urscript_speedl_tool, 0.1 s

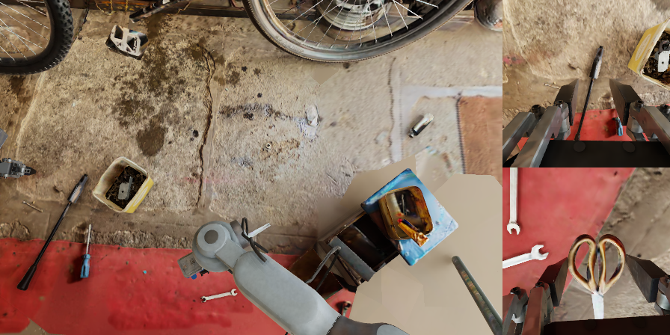R -51 971 15, 0 100 0, -47 0 88, 65. L -521 804 196, 7 99 14, 99 -5 -15, 36. Camera 1028, 2 97 25, 100 -2 0

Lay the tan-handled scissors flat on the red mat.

speedl(in_tool([0.085, -0.031, 0.008, 0.04, -0.02, -0.13]), a=5) # right
rq_move(193) # right
speedl(in_tool([0.000, 0.000, 0.000, 0.00, 0.00, 0.00]), a=5) # left
rq_move(165) # left
